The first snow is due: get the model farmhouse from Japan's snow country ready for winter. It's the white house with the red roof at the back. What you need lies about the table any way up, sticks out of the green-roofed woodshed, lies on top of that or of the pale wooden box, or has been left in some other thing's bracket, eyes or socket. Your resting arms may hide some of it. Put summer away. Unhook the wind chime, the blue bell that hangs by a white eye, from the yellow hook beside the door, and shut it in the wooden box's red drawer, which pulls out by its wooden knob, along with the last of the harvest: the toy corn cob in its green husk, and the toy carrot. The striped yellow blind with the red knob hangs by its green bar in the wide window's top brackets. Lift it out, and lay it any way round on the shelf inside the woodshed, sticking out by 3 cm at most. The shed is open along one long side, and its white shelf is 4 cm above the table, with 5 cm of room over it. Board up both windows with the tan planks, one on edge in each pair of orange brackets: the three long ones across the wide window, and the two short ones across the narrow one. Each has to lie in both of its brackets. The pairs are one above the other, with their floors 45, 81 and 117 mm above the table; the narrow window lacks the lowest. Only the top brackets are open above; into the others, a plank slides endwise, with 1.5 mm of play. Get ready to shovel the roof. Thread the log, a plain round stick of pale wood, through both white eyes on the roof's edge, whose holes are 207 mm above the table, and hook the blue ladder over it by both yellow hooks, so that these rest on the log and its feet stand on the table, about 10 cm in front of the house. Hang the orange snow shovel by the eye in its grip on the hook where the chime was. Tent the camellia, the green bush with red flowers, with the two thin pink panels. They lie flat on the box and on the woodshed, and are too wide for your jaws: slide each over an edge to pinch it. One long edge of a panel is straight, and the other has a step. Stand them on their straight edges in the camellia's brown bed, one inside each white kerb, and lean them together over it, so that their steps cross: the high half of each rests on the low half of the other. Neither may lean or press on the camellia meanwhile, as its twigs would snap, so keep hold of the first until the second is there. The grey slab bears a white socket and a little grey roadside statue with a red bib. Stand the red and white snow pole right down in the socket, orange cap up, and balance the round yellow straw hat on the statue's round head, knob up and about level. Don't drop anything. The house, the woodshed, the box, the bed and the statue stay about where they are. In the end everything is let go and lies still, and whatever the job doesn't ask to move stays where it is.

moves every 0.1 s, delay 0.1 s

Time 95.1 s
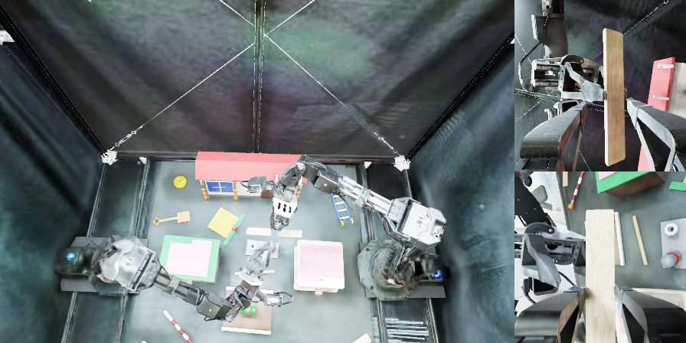C564 R520741320469578446479439423025 L519739313559474576518597518040

R499498504 L501511489473524512500
L502512485474526511500
L500516486475527511500
L498519489475527512500
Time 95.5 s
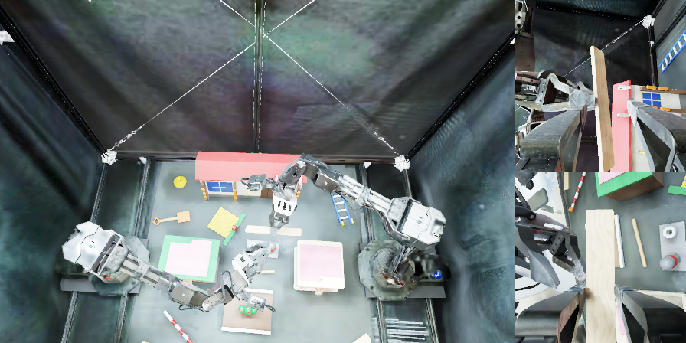C564 R520740321468578446479439424025 L519740308583509555503598479040

L491520495475526513500
L484520497476526513500
L477515494477528509500
L473510491476529505500
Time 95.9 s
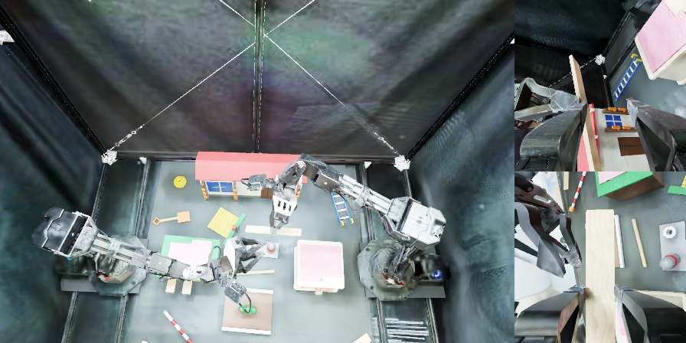C564 R520740321468578446479439424025 L513741308593531521482587454040

L478508489482523503500
L485509490486516501500
L488512488488515499500
L490508491490513495500
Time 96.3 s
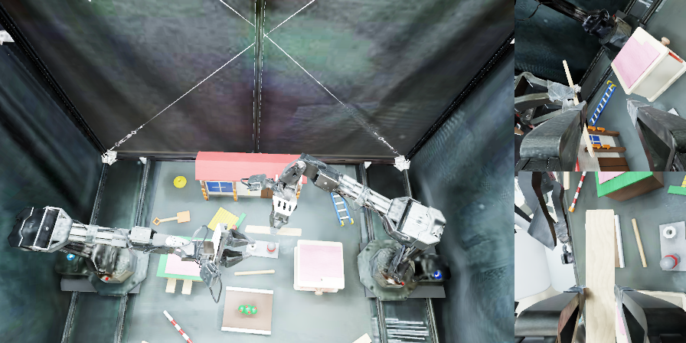C564 R520740321468578446479439424025 L505739306595531493471579446040

L486502495487515489500
L484502510484511480500
L481504527485507472500
L483512540489498475494
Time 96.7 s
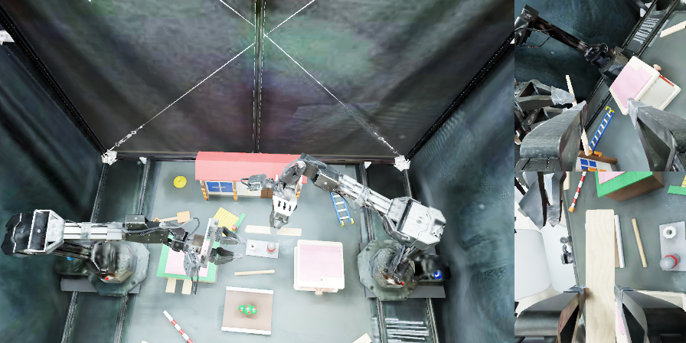C564 R520740321468578446479439424025 L498737308597506476481579442040

L486520545491491480494
L490522536494490488495
L493522527495492493500
L498519516496495498500
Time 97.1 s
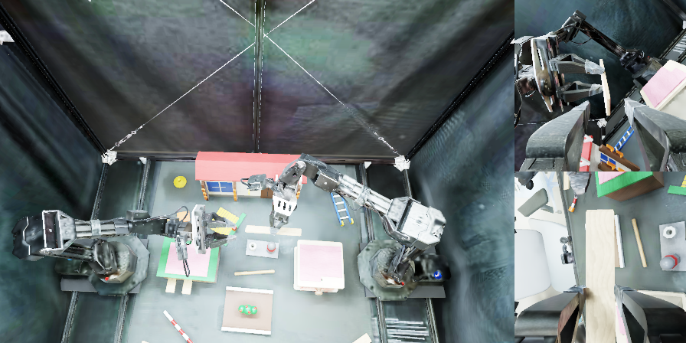C564 R520740321468578446479439424025 L493739321598484485503578438033

L501517509496498501500
L503515505497499503500
L503515503497499503500
L503515502497499503500
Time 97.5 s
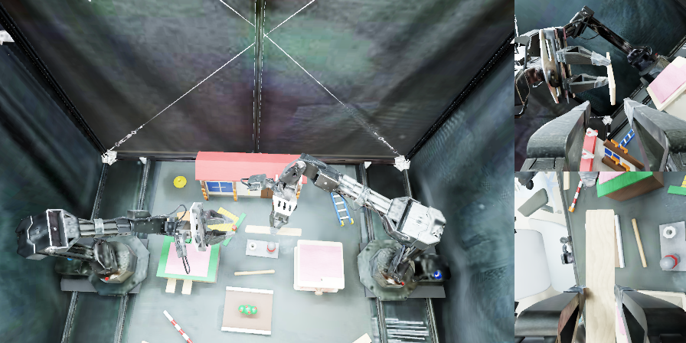C564 R520740321468578446479439424025 L493739322598483487505578438033

L503514503497499503500
L502511501
L501507500
L501504500
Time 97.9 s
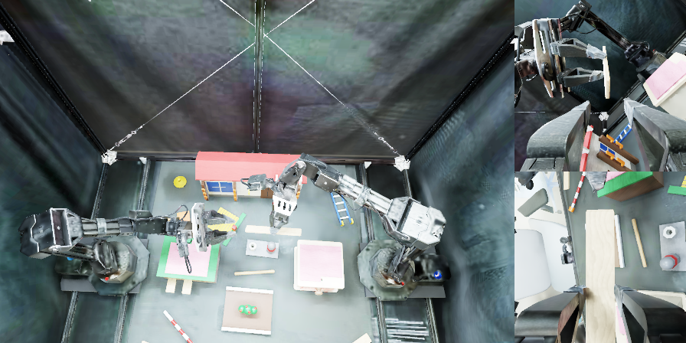C564 R520740321468578446479439424025 L493743323598485488504577436033

hold
hold
hold
hold
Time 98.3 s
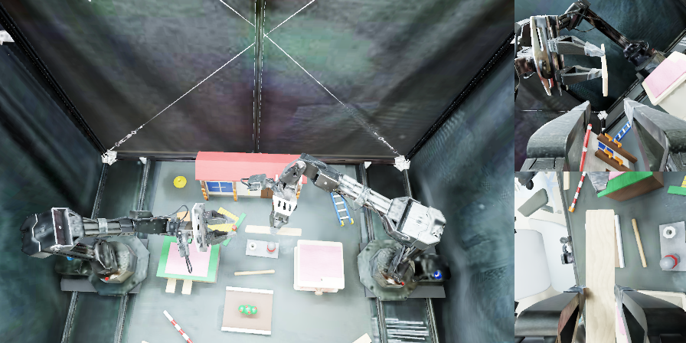C564 R520740321468578446479439424025 L493743323598485488504577436033

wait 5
L511497498
L521495496501500499500
L527493496
L527491496
L521492499
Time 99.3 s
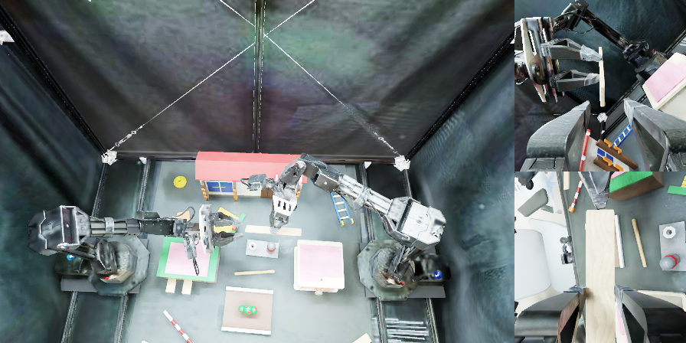C564 R520740321468578446479439424025 L501743322598485488504577436033

L516492500
L509494501
L505494501
L503495500501500499492
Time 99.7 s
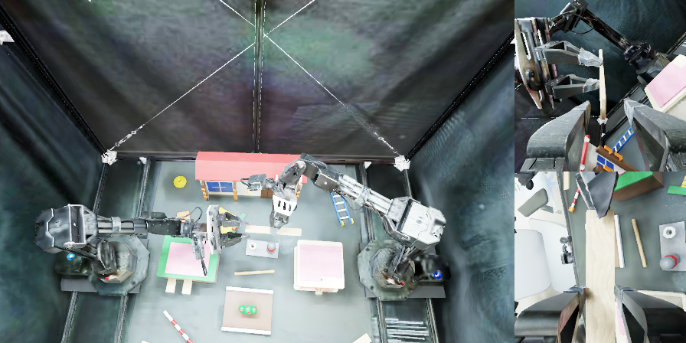C564 R520740321468578446479439424025 L504742322598485488504577436033

L502495500501500499492
L502495500501500499484
L502494500500500499484
L501496500500500499486
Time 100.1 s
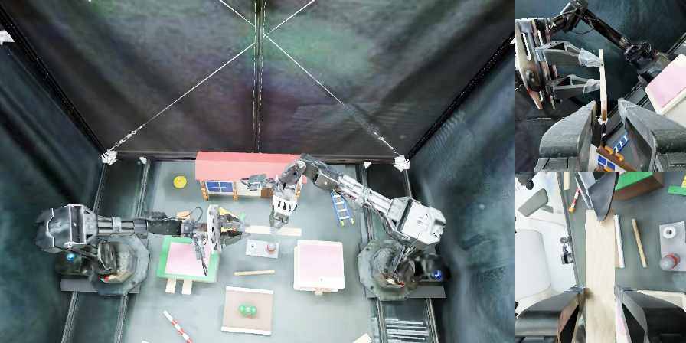C564 R520740321468578446479439424025 L505742322598485488504577437013

L501497501500500499490
L500498500500501499493
L500499500500501500495
hold
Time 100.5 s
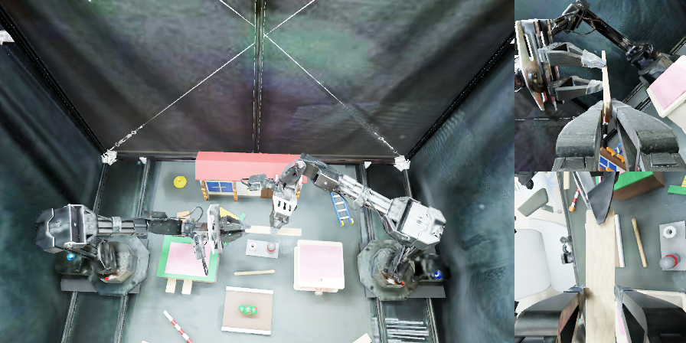C564 R520740321468578446479439424025 L505741322598485488504577437005

hold
hold
hold
hold
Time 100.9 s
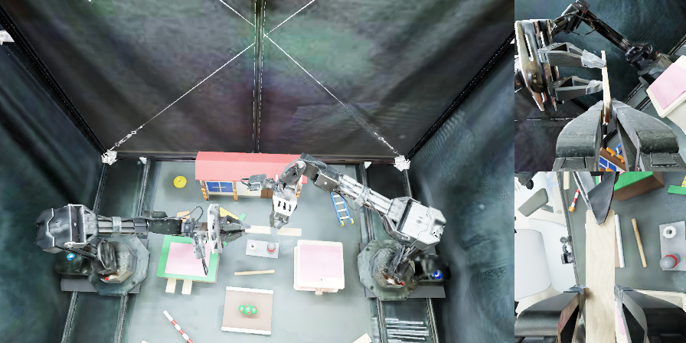C564 R520740321468578446479439424025 L505741322598485488504577437005

hold
R500500500501500500514
R500500500500500500514
R503494504500500500510
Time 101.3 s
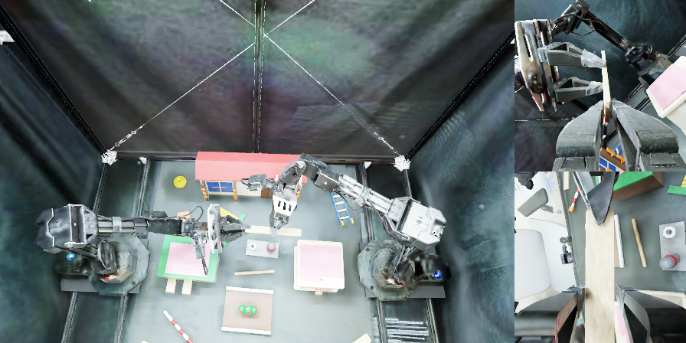C564 R520740321468578446479439423037 L505741322598485487504577437005

R506487509
R508481513
R509478516
R508481513
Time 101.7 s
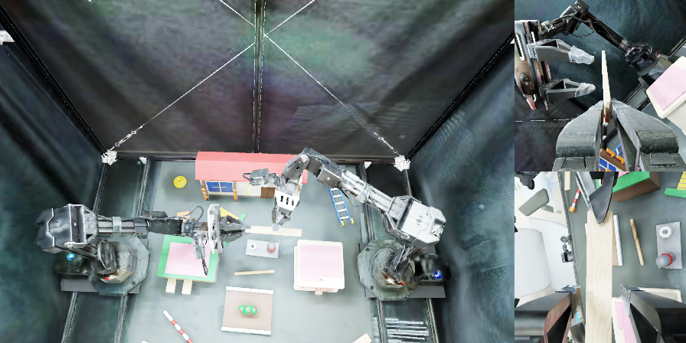C564 R522735325468578447480439423037 L505741322598485487504577437005

R507484510
R504491505
R502496501
hold
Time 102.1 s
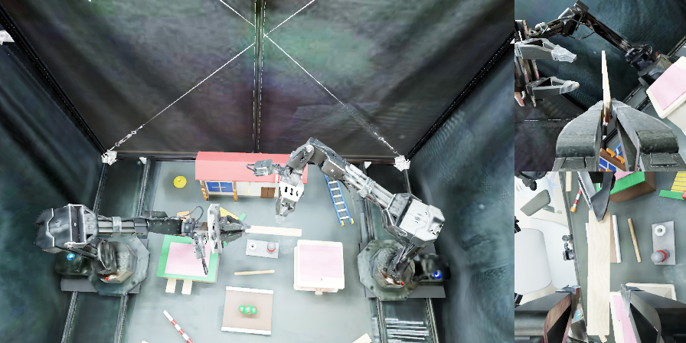C564 R524731328468578447480439423037 L505741322598485487504577436005

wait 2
R509505492502501499500
R518511486504501498500
R536513475509500500500
R549514466512498502500
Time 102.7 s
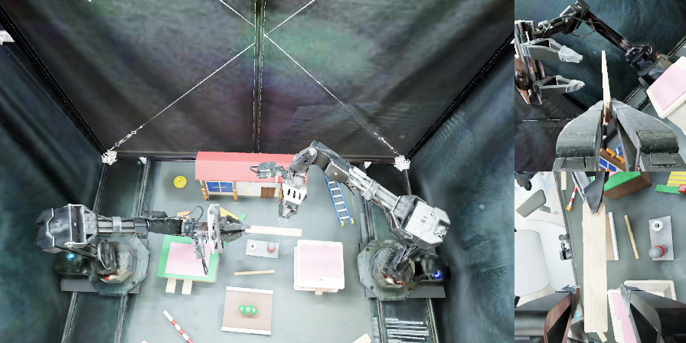C564 R529734325468581451477443421037 L505741322598485487504577436005

R559510464516497507500
R562509465517496510500
R563505467520494513500 L490505505500499501496
R563503468521492513500 L480509512500497503496
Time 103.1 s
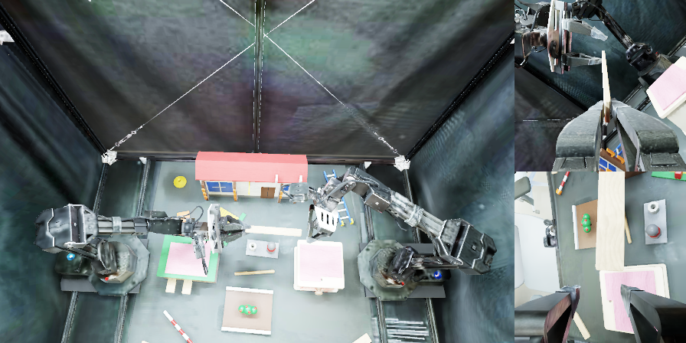C564 R550735313459585467487458410037 L504741322598485487504577437005

R563500470523490505500 L464518521499496506496
R563500473524489497500 L454525529498495508496
R554495483523493495500 L448532531497495510496
R545490494521498498500 L446536529496496510496
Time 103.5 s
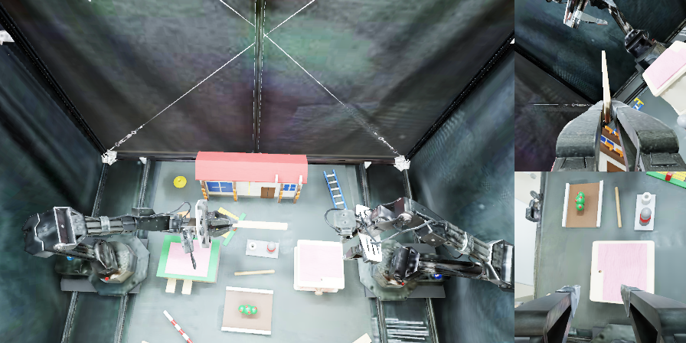C564 R571732303457589487499485401037 L491747330599492492501576436005

R530490504516502501500 L445538527494498510496
R519489507512502503500 L446541526492499511496
R508494507507502502500 L447542525489500511496
R502498504504501500500 L447543524486501511496
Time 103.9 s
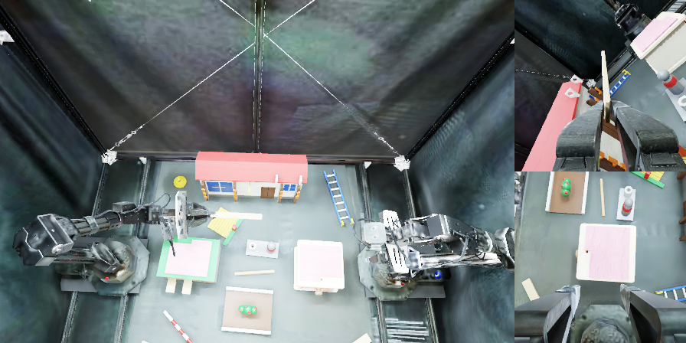C564 R581727303454589501498500400037 L473759340600502494495571430005

R498502503 L447545523481501511496
R497502502 L447545523477501509496
R496503502 L447544521474502506496
R496503502 L447541521473502504496
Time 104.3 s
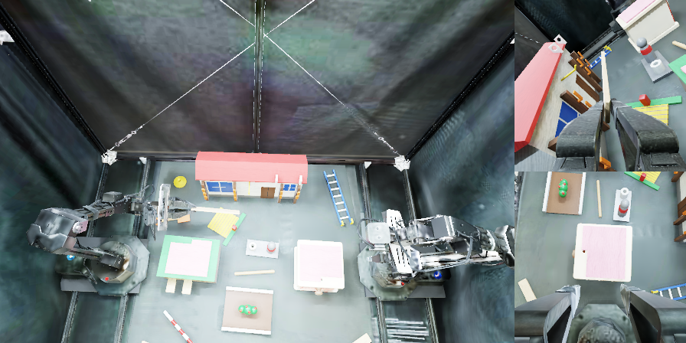C564 R581727304453588502498501400037 L455773350599511492487552416005

R496503501 L447537521472501500496
R497502500 L446535521472500497496
L447534523473498495496
L448534525475497494496
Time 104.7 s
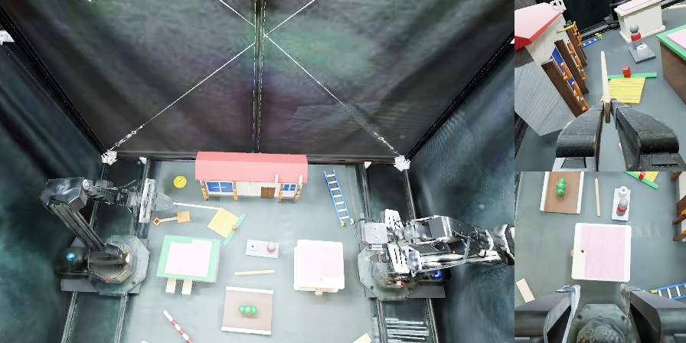C564 R580728304455589502497501400037 L437785359599507489488523403005

L457528526479496495496
L465523525483495497496
L477516520488496498496
L485511514492497499496
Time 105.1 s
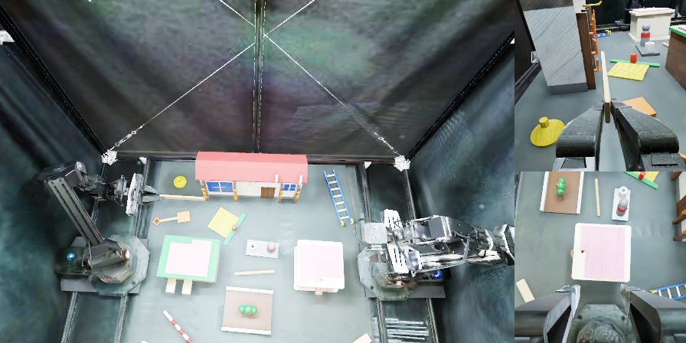C564 R580728304455589502497501400037 L424793370600501494494503400005

L492506506495499499496
L496503501
L498501498
L499501497
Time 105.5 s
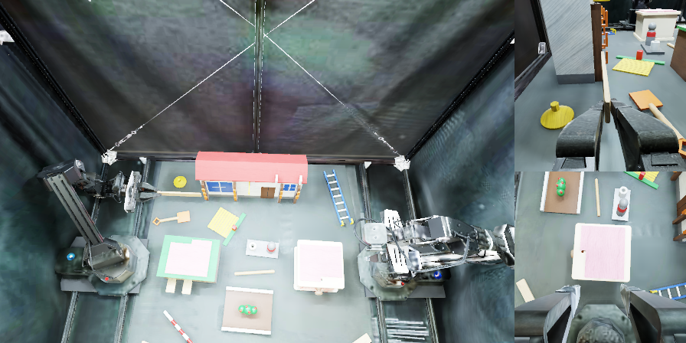C564 R580728304455589502497501400037 L422795372600501495495500400005

L499501497
L499500497
L499500498
L499500498
L500501498
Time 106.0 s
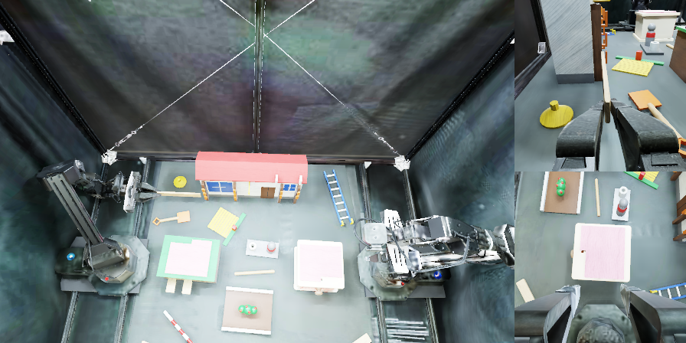C564 R580728304455589502497501400037 L422795372600500495495499400005

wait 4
L501500498501500499496
L502500498502499499496
L503500498
L503500499
L504500500
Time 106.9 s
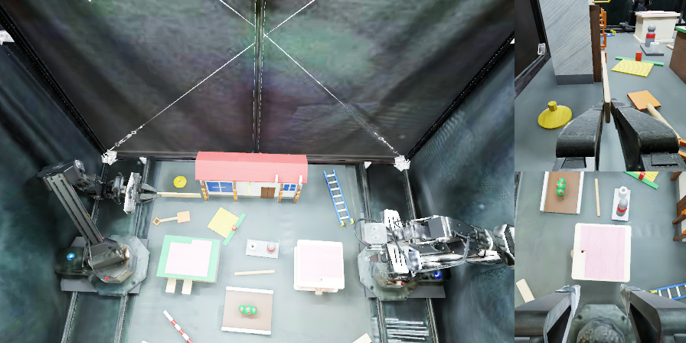C564 R580728304455589502497501400037 L422795371600499496496500400005

L505501499
L506500499
L507500499
L505500499
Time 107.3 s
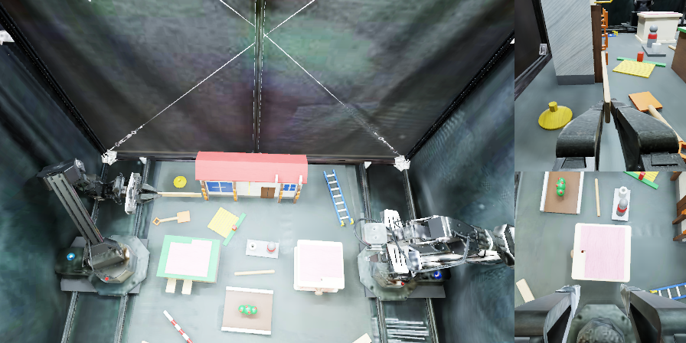C564 R580728304455589502497501400037 L423795371600499497497500400005

L504500499
L503500500
L503500499
L502500499
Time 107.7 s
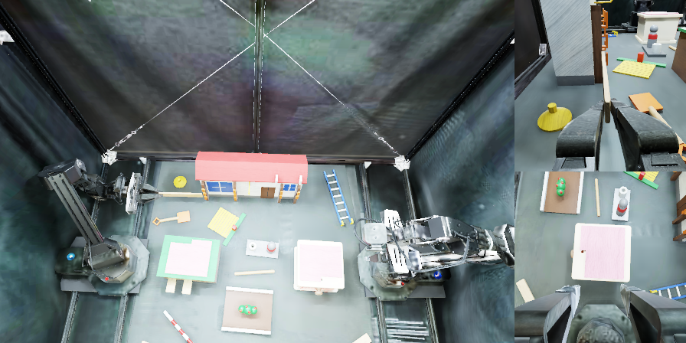C564 R580728304455589502497501400037 L424795371600499497497500400005

hold
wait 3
L501500500
L503500500
L504499500
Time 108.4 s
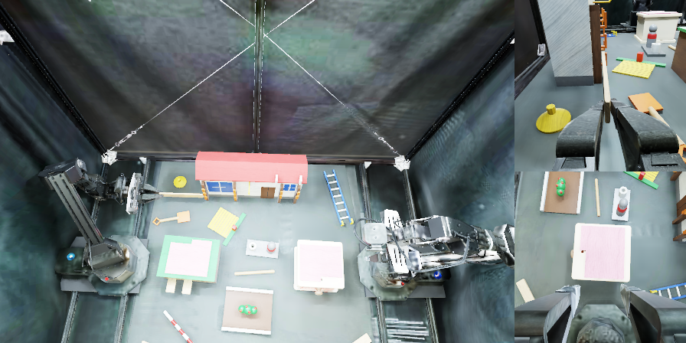C564 R580728304455589502497501400037 L424795371600499496496500400005

L504499500
L504499500
L503500501
L504500500
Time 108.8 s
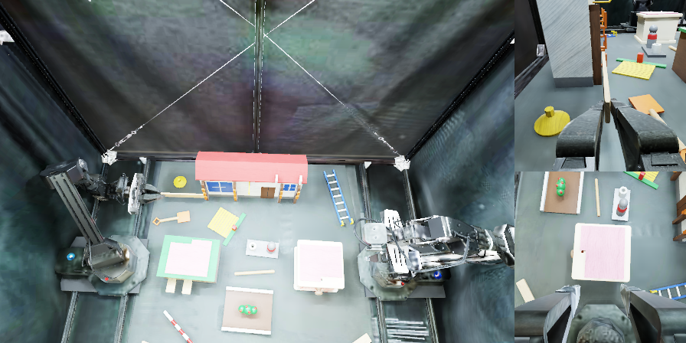C564 R580728304455589502497501400037 L426795371600499496496500400005

L504499500
L504499500
L503499500
hold
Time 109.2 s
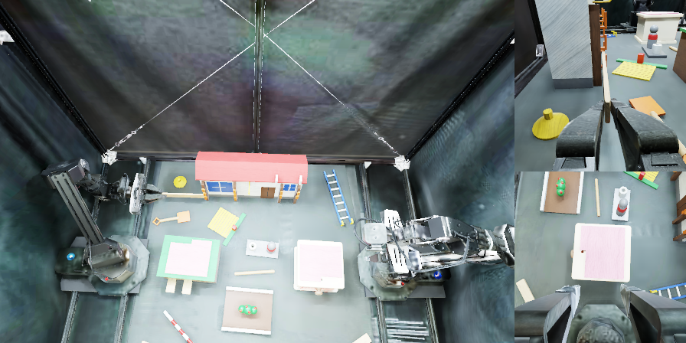C564 R580728304455589502497501400037 L427795371600499496496500400005

hold
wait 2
L507499501
L514499500
L519500499
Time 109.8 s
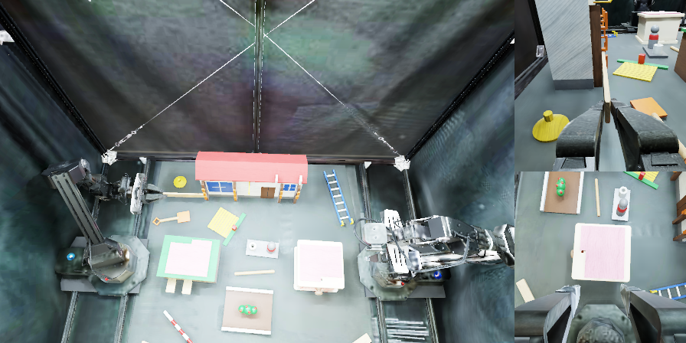C564 R580728304455589502497501400037 L429795371600499496496500400005

L520500499
L520500500
L520499500
L520499500
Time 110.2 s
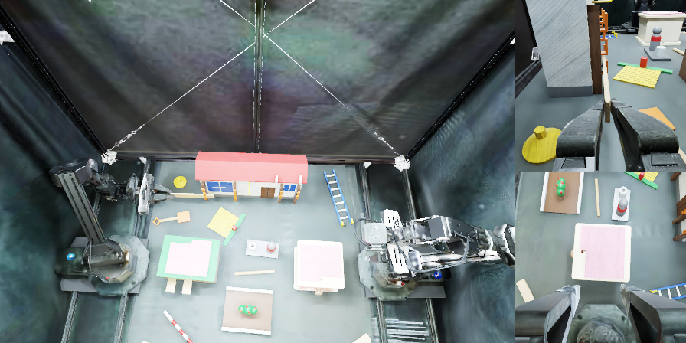C564 R580728304455589502497501400037 L436795371600499496496500400005

L519500500
L519500500
L520499500
L520499500
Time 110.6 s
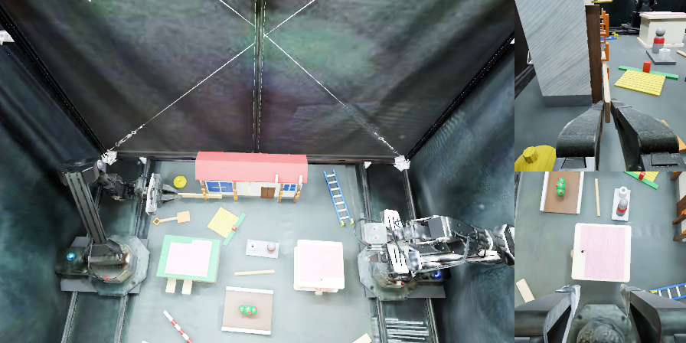C564 R580728304455589502497501400037 L443795370600500496496500400005

L520499500
L517500501
L514500501
L509500501
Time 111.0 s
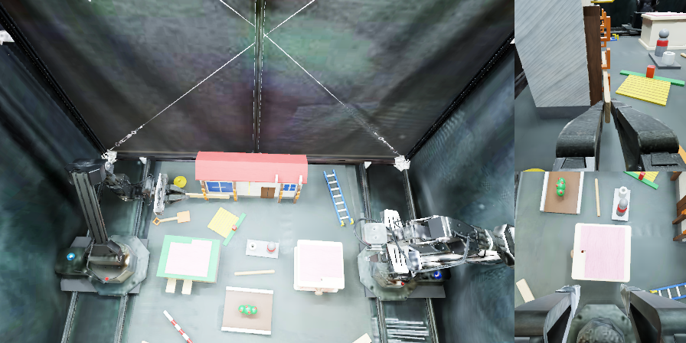C564 R580728304455589502497501400037 L449795370600500496496500400005

L505500501
L504500501
L503500501
L503500500
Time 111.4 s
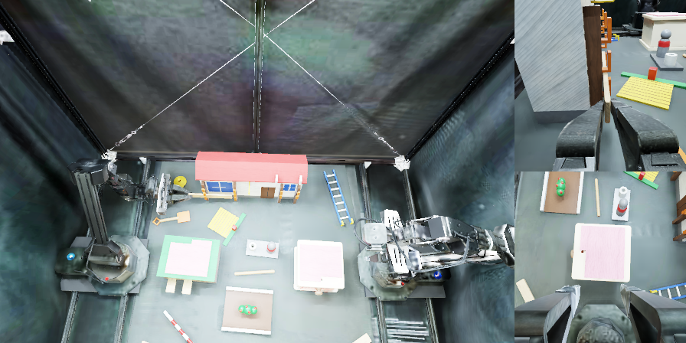C564 R580728304455589502497501400037 L451795370600500496496500400005

hold
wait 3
L501500501
L502500501
L503500501
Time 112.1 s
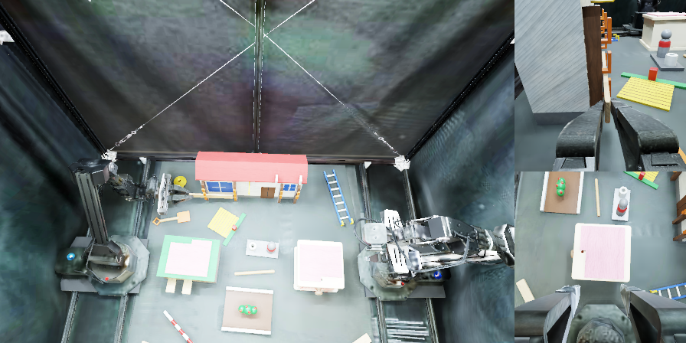C564 R580728304455589502497501400037 L452795370600500496496500400005

L504500501
L504500501
L504500501
L504500501
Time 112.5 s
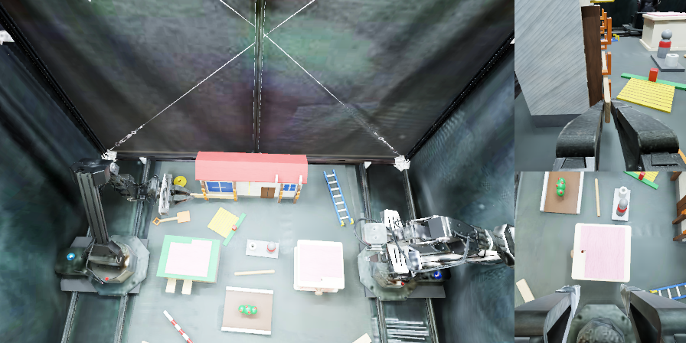C564 R580728304455589502497501400037 L453795370600500496496500400005

L504500501
L504500501
L504500501
L503500501
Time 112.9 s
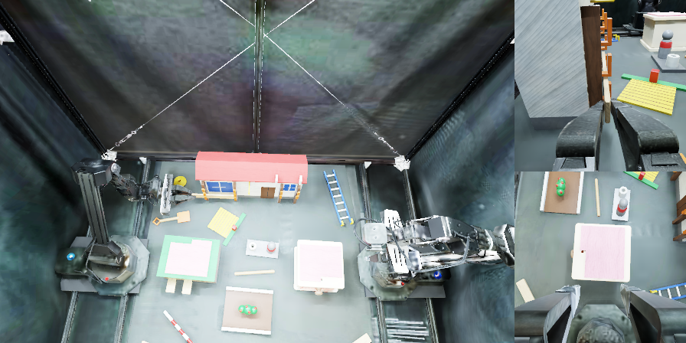C564 R580728304455589502497501400037 L454795370600500496496500400005

hold
hold
hold
L506500501500501499496
L512500501
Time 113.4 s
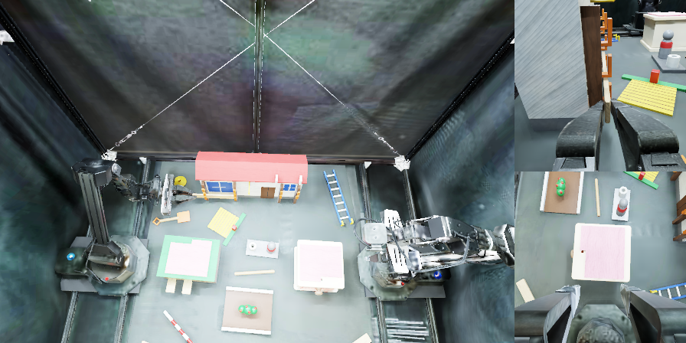C564 R580728304455589502497501400037 L455795370600500496496500400005

L514500501
L513501501
L510503500
L507503500
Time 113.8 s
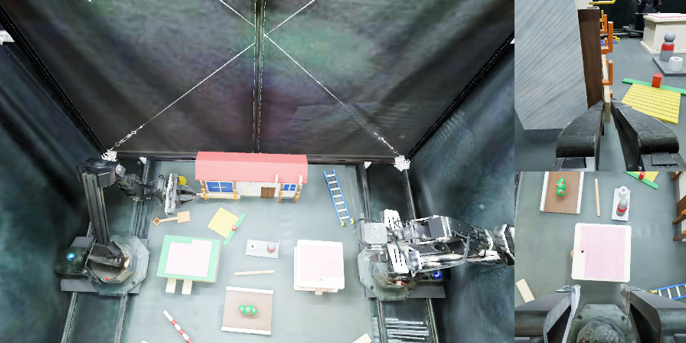C564 R580728304455589502497501400037 L459794370600499496496501400005

L504503501
L502503501
L501503500
L501503500
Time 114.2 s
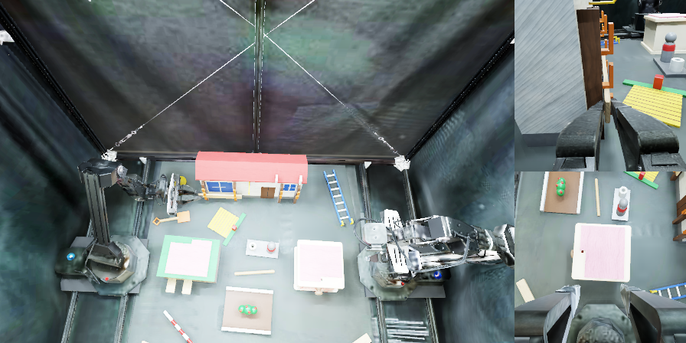C564 R580728304455589502497501400037 L460794370600499496496501400005

L501503501
L500502501
hold
hold
